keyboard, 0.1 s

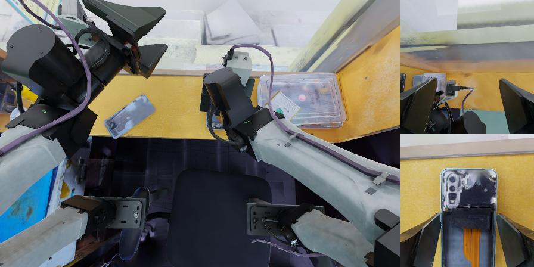R 50 523 227, -6 66 75, 99 13 -3, 75. L -86 311 270, 54 9 83, 16 -99 0, 86. Camera 578, -2 97 22, 100 2 0

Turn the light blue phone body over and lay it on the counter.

R> d1 f3 s1 x41 L> r1
